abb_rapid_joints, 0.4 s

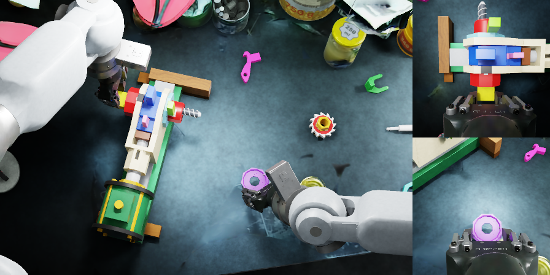R joints -32 32 -51 124 90 -26 55, 355 -138 44, 47 16 -87, 33 -95 0, 55. L joints -28 -72 95 -62 -28 12 66, 577 103 127, -3 -1 -100, -89 45 2, 33. Camera 91 33 1278, 30 -7 -95, -23 -97 0
T_ROB_R: MoveAbsJ [-32.3,32.2,-51.3,124.4,90.4,-25.5,55.0], vmax, fine, tool0;
T_ROB_R: g_MoveTo 54.6;
T_ROB_L: MoveAbsJ [-27.6,-72.0,94.9,-61.6,-28.1,11.6,65.5], vmax, fine, tool0;
T_ROB_L: g_MoveTo 32.5;

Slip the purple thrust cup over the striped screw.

T_ROB_R: MoveAbsJ [-29.6,31.0,-51.3,127.3,93.2,-26.1,56.9], vmax, fine, tool0;
T_ROB_R: g_MoveTo 13.2;
T_ROB_L: g_MoveTo 0.0;
